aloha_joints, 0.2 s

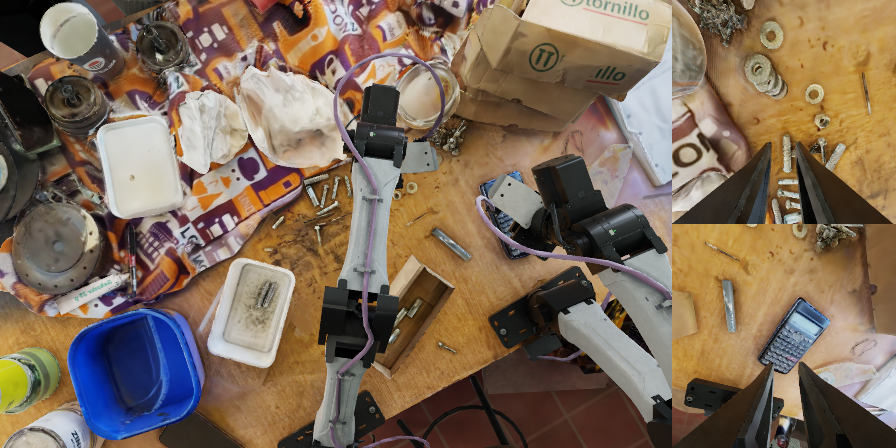R joints -8 61 44 -66 0 -34, 173 -253 125, 13 -2 -99, 44 -89 8, 24. L joints -38 147 131 -73 11 72, 371 -106 40, -11 -17 -98, -94 35 5, 23. Camera 302 45 948, 3 -2 -100, -51 -86 0
[-0.666, 2.574, 2.290, -1.269, 0.200, 1.257, 0.26, -0.140, 1.057, 0.770, -1.149, 0.004, -0.598, 0.27]

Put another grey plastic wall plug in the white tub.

[-0.666, 2.567, 2.258, -1.246, 0.200, 1.258, 0.28, -0.140, 1.057, 0.770, -1.149, 0.004, -0.598, 0.28]
